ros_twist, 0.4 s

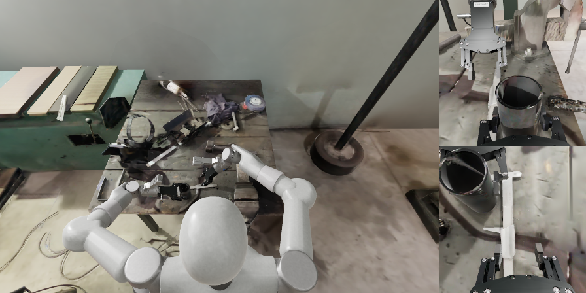R 487 105 57, -6 61 -79, 99 11 1, 47. L 415 202 51, 9 -97 -24, -100 -10 0, 55. Camera -87 -14 1081, 62 2 -79, 2 -100 -2

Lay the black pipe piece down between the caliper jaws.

right_twist: {linear: {x: -0.020, y: 0.018, z: -0.010}, angular: {x: 0.00, y: 0.01, z: 0.03}}
right_gripper: {position: 0.048}
left_twist: {linear: {x: 0.000, y: -0.001, z: -0.006}, angular: {x: 0.00, y: 0.00, z: 0.00}}
left_gripper: {position: 0.015}
